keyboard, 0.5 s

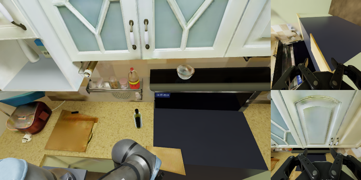R 560 98 321, 7 55 83, 100 0 -8, 87. L 57 1252 209, 69 37 62, -43 90 -6, 88. Camera 1292, -8 76 65, 99 11 0

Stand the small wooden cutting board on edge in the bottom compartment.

L> a18 f3 w9 k3 q9 l7
